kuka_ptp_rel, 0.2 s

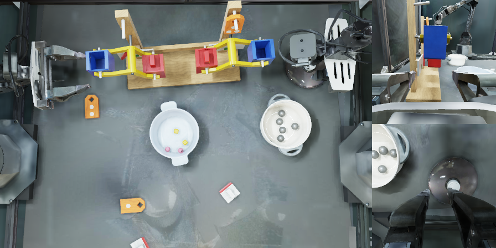R joints -59 -10 41 13 56 -65, 214 -295 93, -5 18 -98, 100 0 -5, 26. L joints 84 24 65 78 -93 -2, 201 231 114, 10 -99 5, -100 -9 3, 59. Camera -2 -9 857, 12 1 -99, 1 -100 -1

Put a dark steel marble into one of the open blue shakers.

R: PTP_REL {A1 5.07, A2 -2.14, A3 0.77, A4 -0.34, A5 0.80, A6 10.56}
R: GRIP(25.9)
L: GRIP(59.0)
